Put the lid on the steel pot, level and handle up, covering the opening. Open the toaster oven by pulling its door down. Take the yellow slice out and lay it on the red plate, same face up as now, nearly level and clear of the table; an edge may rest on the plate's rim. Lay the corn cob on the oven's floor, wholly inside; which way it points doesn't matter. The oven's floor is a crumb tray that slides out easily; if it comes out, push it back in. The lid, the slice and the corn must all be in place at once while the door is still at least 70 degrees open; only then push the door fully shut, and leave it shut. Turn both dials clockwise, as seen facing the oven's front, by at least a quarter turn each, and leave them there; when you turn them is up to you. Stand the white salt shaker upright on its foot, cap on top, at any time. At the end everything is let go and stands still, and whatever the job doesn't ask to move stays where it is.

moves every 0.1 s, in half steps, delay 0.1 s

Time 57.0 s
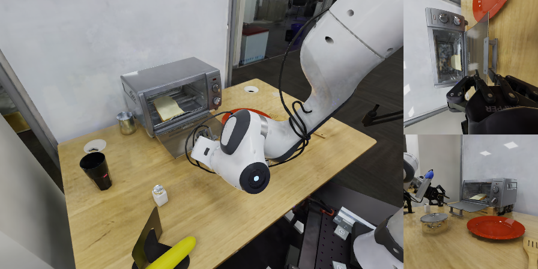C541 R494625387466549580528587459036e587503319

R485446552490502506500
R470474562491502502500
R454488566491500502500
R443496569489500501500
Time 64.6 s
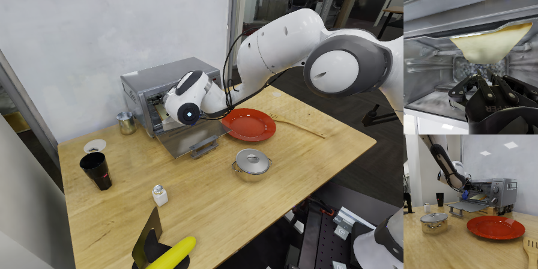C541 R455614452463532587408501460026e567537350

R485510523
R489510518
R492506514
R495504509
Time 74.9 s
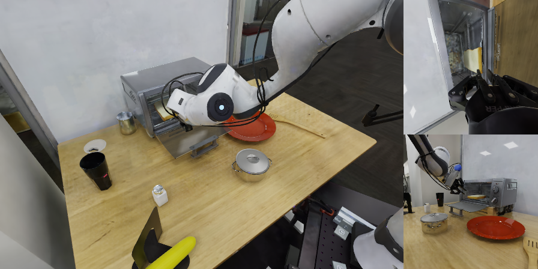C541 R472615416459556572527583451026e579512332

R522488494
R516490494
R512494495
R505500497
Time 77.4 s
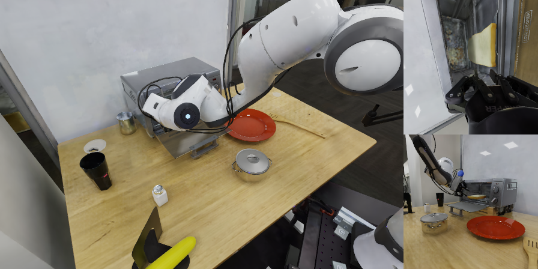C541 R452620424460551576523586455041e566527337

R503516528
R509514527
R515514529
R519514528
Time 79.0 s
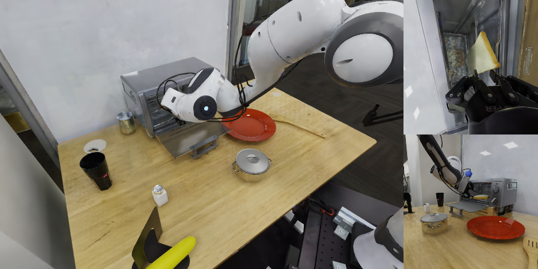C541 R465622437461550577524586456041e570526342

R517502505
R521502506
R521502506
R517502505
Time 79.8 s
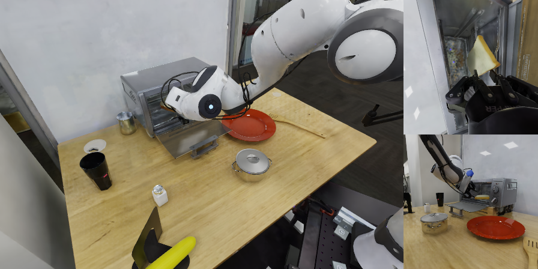C541 R468621438461551577524586456041e571525342

R504502499
R504502499
R504502499
hold
hold
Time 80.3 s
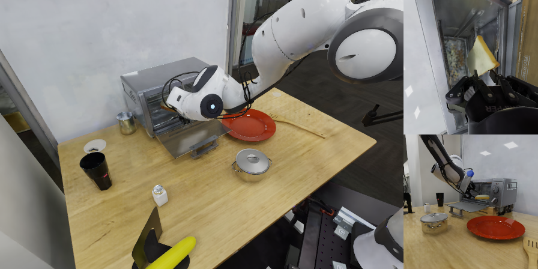C541 R469622438460551576524586456041e572524342

hold
hold
hold
hold
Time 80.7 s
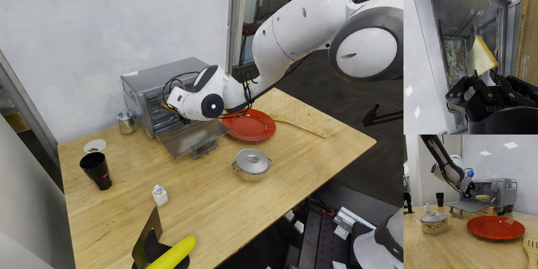C541 R469622438459551576524586455041e572524342

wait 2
R491500495504508501500
R480498488507516504500
R472500488507526504500
R466504488508530502500
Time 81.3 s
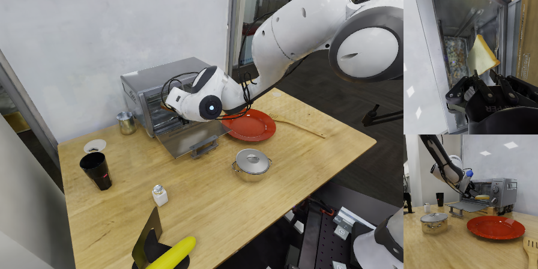C541 R468621437461549578521587456041e571524342

R464512496506532500500
R464520509507530498500
R467526522504526495500
R469528531500520494500
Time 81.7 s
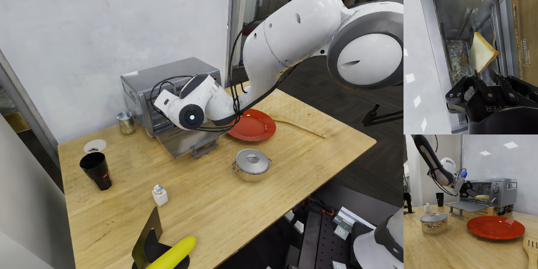C541 R464620435472546584512589455041e568526339

R474530534496516493500
R475528537494512492500
R480528534490508491500
R483530531486506492500
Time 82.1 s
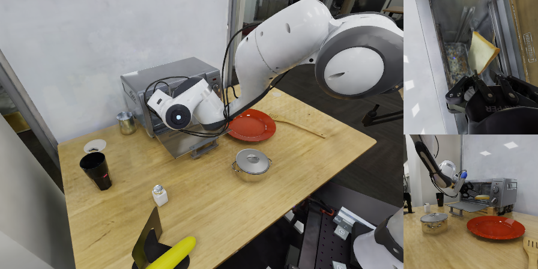C541 R462622438479548585510588453041e565530340

R486530527482504491500
R487532523477502492500
R486534519474500491500
R485534517471498492500
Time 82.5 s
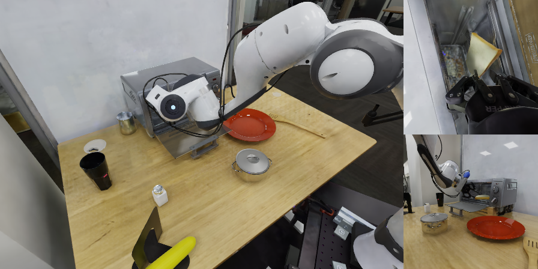C541 R462624441483556581510583445041e565533343

R484530514479498494500
R482526512487496494500
R482522512493496496500
R482518512
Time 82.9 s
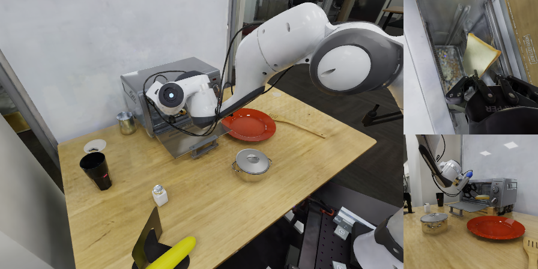C541 R462625441484563576512578438041e567534346

R483516510
R483516510
R483516510
R483514510
R483514510
R483514508
R483514508
R483514508
R485514508
R483514508
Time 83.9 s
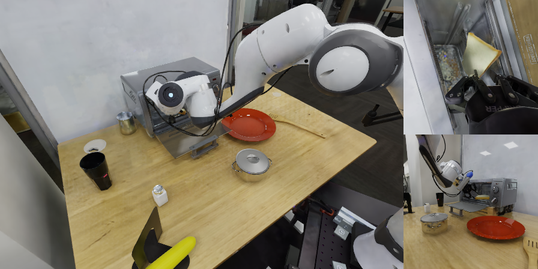C541 R462626441484563576513577438041e567534346

R485514508
R488514507
R490514506
R491514504
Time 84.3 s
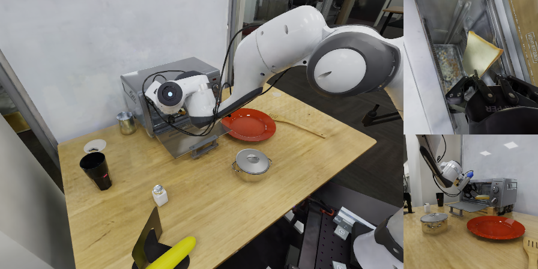C541 R461626442484564575513577438041e566535347

R493512504
R493510502
R495510503
R495508503
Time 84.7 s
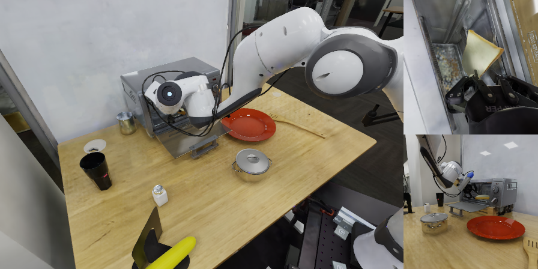C541 R461627442484564575513577437041e566536347

R495510503
R496508501
R496510501
R503508505
R508508508
R513506512
R518506516
R514506510
R511506505
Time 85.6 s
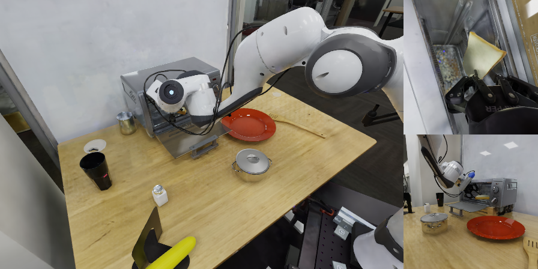C541 R462627444484564575513577437041e567536348

R507506498
R505506495
R504500495508498500500
R504492495518498501500
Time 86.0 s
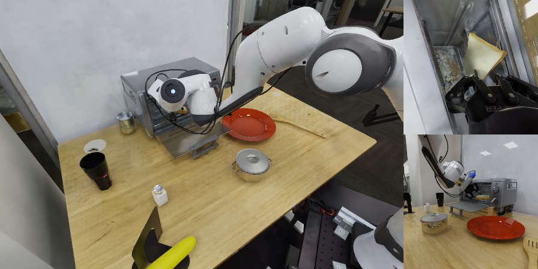C541 R462626445484564575513577437041e567536348

R504486493526500503500
R505484491531502507500
R507478490533502507500
R515476492533504507500
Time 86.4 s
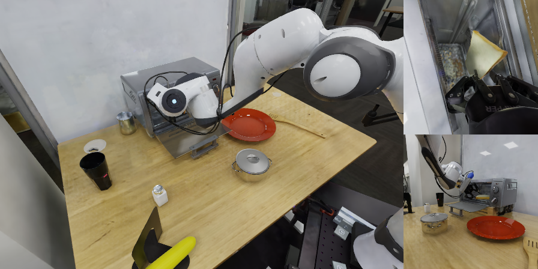C541 R461625445481555581512583446041e565536346

R518482495526504505500
R519486497516504502500
R519490499510504501500
R519490499506504500500
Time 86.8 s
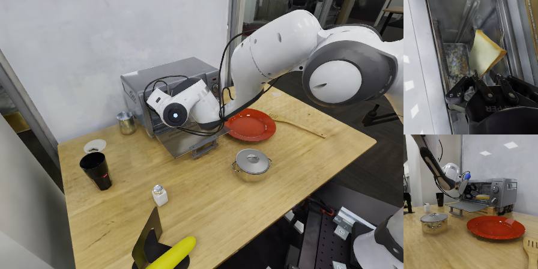C541 R460623444480547586510588455041e563535343

R519492499506504500500
R519492499506504500500
R519492499506504500500
R519492499506504500500
R519492499506504500500
R517492499506504500500
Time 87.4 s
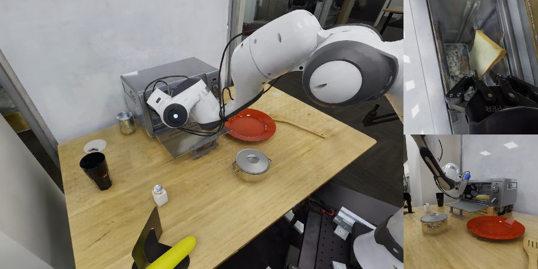C541 R461623444480546587510589456041e563535342

R513494497
R509494498
R505494497
R505494497
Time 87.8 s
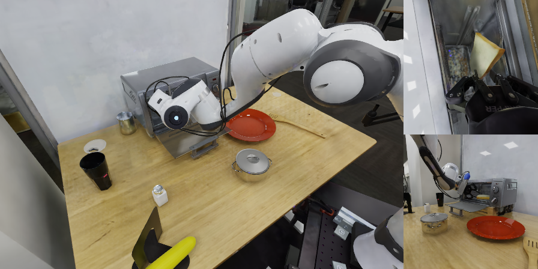C541 R462623445481544588510590457041e563535342

R503494497
R503494497
R503494497
R503494497
R503494497
R503494497
R501496496
R501496498
hold
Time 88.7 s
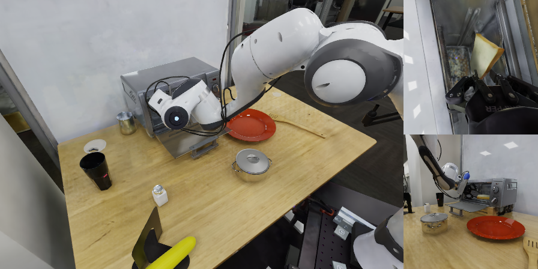C541 R463623444482544588510590457041e563534341

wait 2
R499504498494500500500
R499508498490500499500
R499512498484498498500
R497516497480498497500
R495518496476496495500
R492518498476494495500
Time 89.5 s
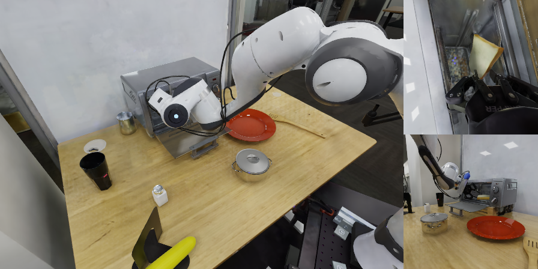C541 R464623444483547587509588454041e564534342

R492518500474492495500
R489518501474492495500
R489518503474492495500
R486516504476490495500
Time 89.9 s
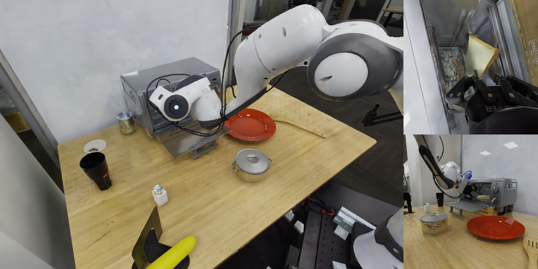C541 R464626443483555582512583446041e565533344

R484512504482492497500
R484510504486492498500
R484510504490494499500
R482508503492494500500
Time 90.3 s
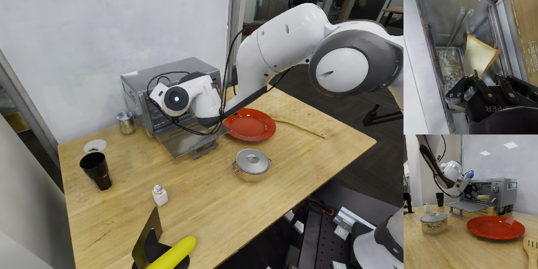C541 R465626443483560578514580441041e567533346

R482508503491494502500
R484508504491494502500
R484510506491496502500
R484508506492496500500
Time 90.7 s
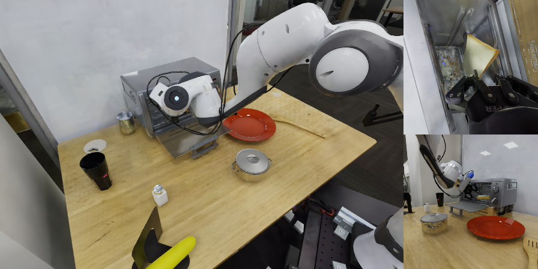C541 R464626443483561578515580441041e567533346

R484508506494496500500
R484508506494496500500
R486508506494496500500
R486508506494496500500
R486508506494496500500
R486508506494496500500
R486508506494496500500
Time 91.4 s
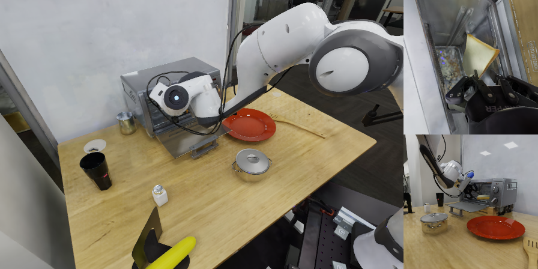C541 R464626443483561577515579441041e567533346

R486508506494496500500
R488508507
R490508507
R491508504
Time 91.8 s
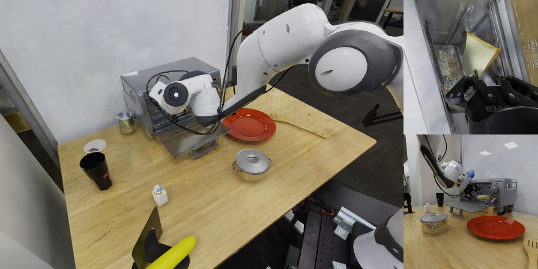C541 R464627443482563576515578439041e567534347

R491506504
R493504502
R493504502
R493504502
R493504502
R493504502
R498504506
R502504509
R507502512
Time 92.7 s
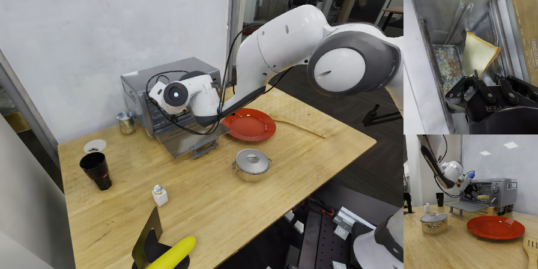C541 R463627444482563575515578439041e567535347

R509502513
R511502511
R511502511
R514502510
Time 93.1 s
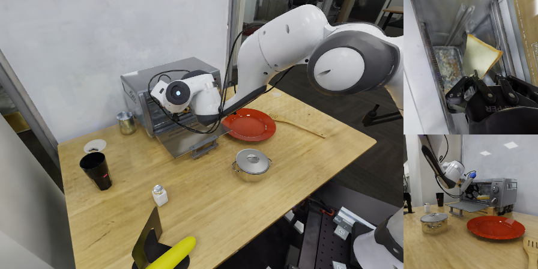C541 R465627445482563575515577438041e568535348

R514500510
R512500508
R515500506
R515500506
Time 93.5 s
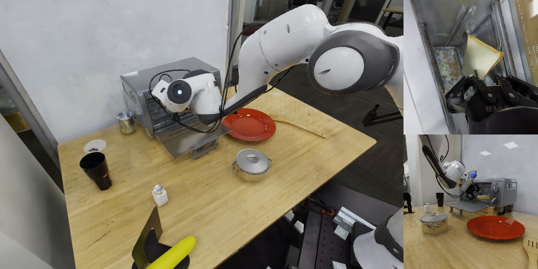C541 R465627446481564575515577438042e568535348

R515500506
R515500506
R515500506
R515500506
R515500506
R516500509
R520500512
R520500512
R521500512
R520498512
R518498511
R514496510
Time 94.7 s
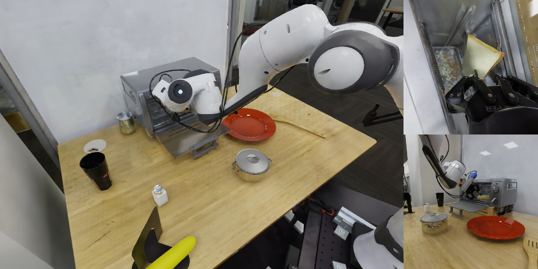C541 R465627446481564575515577438042e568535348

R512494508
R510490507512500501500
R510484507520500503500
R510480507528502506500
R510476507531502509500
R512474508533504509500
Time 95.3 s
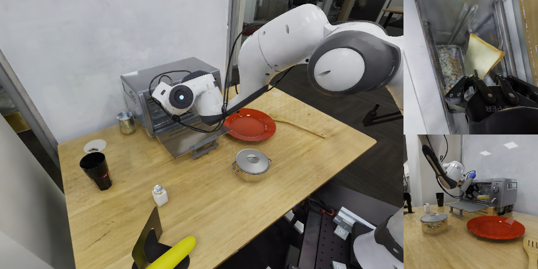C541 R464626446479558578516581444042e567534347

R516472509533506509500
R516476511527506508500
R516480511519506505500
R515484513513504506500
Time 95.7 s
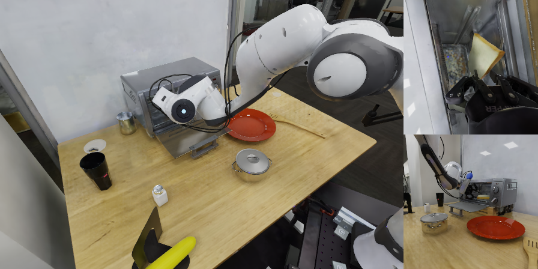C541 R464624445477548585514587453042e565533344

R515486513509504505500
R515486513509504505500
R515486513507504504500
R515486513508504502500
